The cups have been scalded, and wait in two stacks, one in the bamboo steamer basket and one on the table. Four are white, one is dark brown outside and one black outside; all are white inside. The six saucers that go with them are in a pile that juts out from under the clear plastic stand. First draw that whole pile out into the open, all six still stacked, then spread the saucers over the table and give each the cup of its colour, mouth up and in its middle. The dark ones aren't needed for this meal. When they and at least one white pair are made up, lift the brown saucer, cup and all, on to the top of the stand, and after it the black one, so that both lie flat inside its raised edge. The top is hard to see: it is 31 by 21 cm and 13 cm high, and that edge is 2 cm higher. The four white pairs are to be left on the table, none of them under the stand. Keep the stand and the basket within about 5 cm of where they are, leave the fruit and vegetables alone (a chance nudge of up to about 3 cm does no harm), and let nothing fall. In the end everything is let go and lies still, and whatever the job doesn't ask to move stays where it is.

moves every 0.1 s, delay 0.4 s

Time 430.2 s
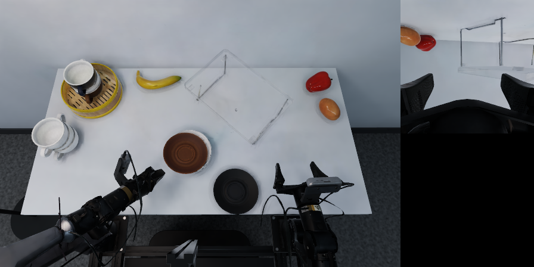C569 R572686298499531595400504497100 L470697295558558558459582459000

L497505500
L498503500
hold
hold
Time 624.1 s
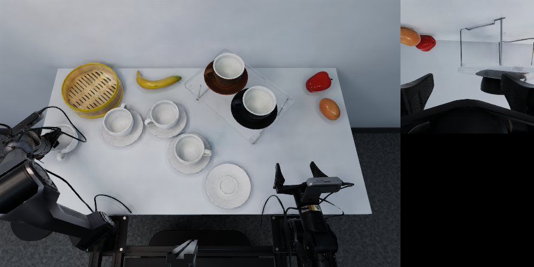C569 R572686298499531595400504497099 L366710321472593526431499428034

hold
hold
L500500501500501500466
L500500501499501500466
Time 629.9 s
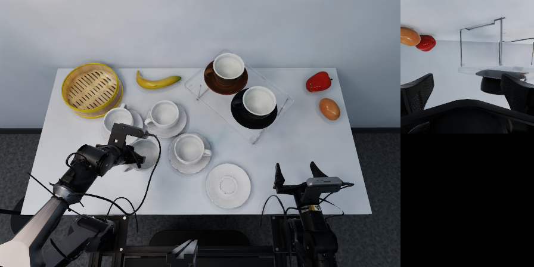C569 R572686298499531595400504497099 L447688310509591539405497530007

L537503493497516500494
L540505492497516500494
L543506492497516500494
L545506492498516500494
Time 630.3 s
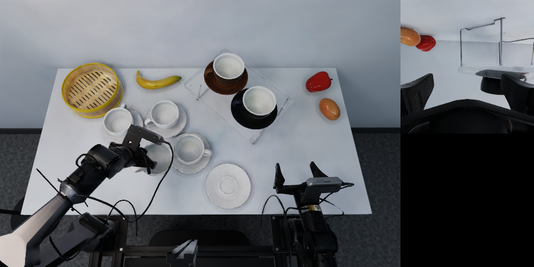C569 R572686298499531595400504497099 L459687308517591537412497547007

L546507492498516500494
L547508492498515500494
L548509492498515500494
L536508493499511499494
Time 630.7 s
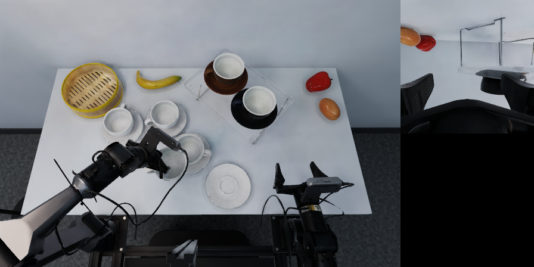C569 R572686298499531595400504497099 L471687306523592532421498561007

L535510493499511499494
L539511493499511500494
L546513492498513500494
L536511493498510500494
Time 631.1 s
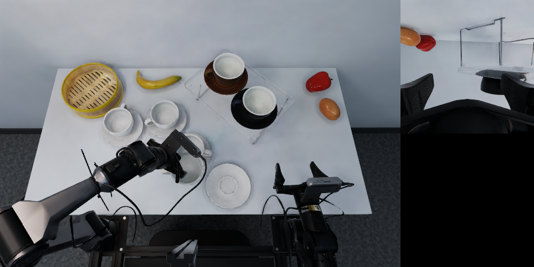C569 R572686298499531595400504497099 L485688304527592528431498573007

L536511492499509500494
L539512491499509500494
L545513490498510500494
L534511493499508500494
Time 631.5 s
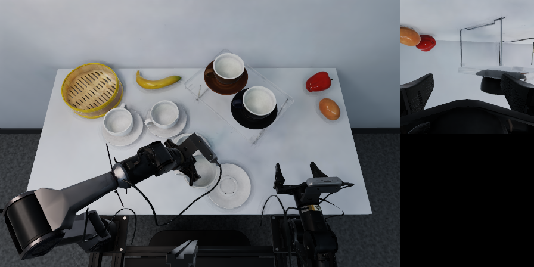C569 R572686298499531595400504497099 L496691303531592524440499580007

L534513493499508500494
L535516491499508500494
L537518491498508500494
L526514492498505500494
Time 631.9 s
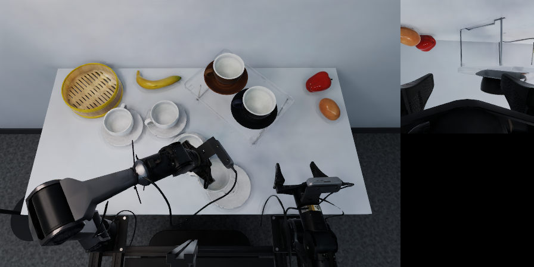C569 R572686298499531595400504497099 L508693301533592521448499585007

L515517494498503500494
L508521495
L506524495
L504524494
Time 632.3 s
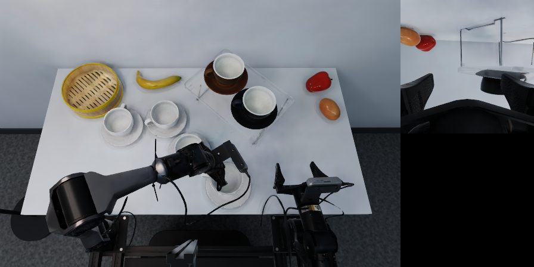C569 R572686298499531595400504497099 L517697300534592518454499589007

L503521493
L502519493
L502518493
L501518493
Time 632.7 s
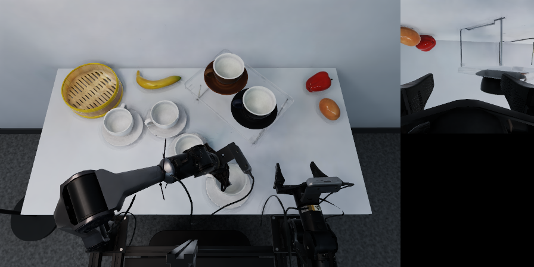C569 R572686298499531595400504497099 L519701300535592519454499589007

L501518493
L500517493
L500514493
L500512493
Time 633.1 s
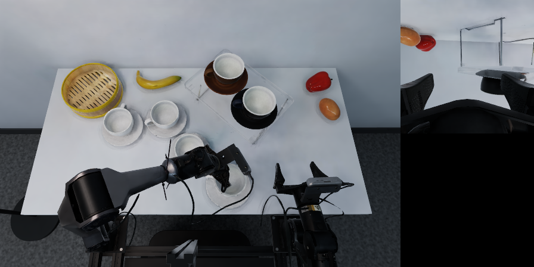C569 R572686298499531595400504497099 L520704300535592518454499589007

L500510493
L500510493
L500510493
L500510493
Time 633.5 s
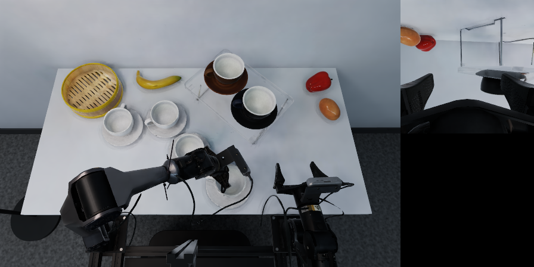C569 R572686298499531595400504497099 L520706300535592518455499589007

L500508494
L500504497
hold
hold
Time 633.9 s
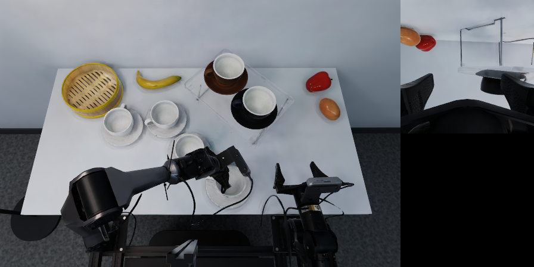C569 R572686298499531595400504497099 L520707299535592518455500589007

hold
L500500500500500500528
L500500500501500500528
L500500500500500500519
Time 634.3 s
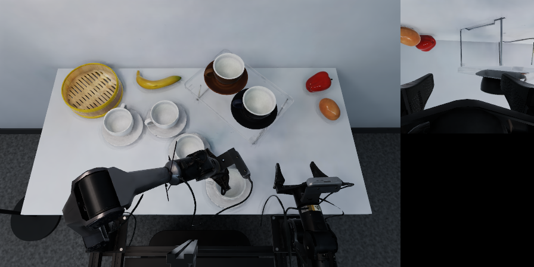C569 R572686298499531595400504497099 L520708298534592517455500589007

L498501500
L497501500
L497501500
L498501500
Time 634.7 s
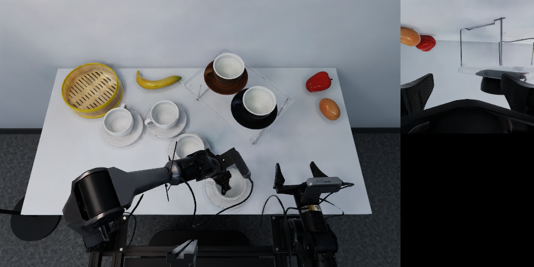C569 R572686298499531595400504497099 L521708298535592517455501589034

L493491498
L489481496
L489469495
L490462496
L484456493502500498500
L477451489504500494500
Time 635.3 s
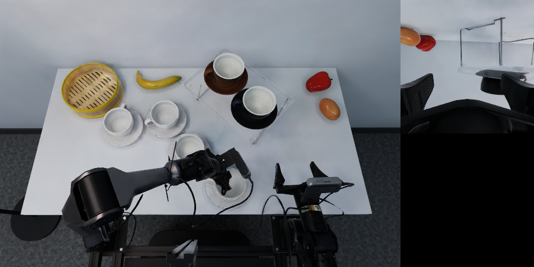C569 R572686298499531595400504497099 L520706298535592517455501589034

L468453485505500491500
L461458481506501490500
L458462479506501489500
L459462479507501489500
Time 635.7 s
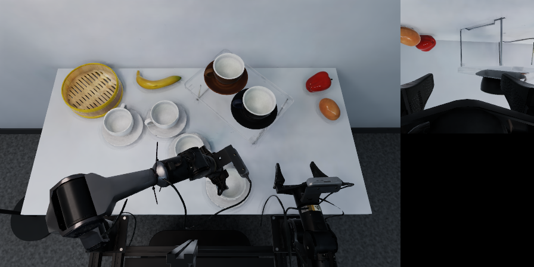C569 R572686298499531595400504497099 L515691296538591518455501589034

L464465482507500489500
L468468484506500490500
L479482490504500494500
L489493495
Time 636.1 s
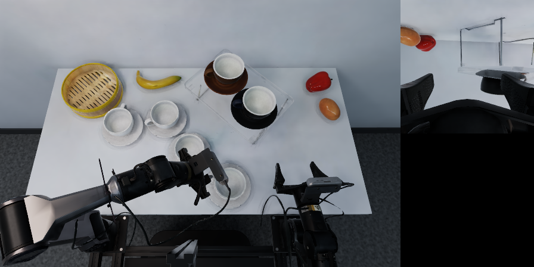C569 R572686298499531595400504497099 L502677289549584524455501589034

L496500498
L498502499
L498502499
L498502499
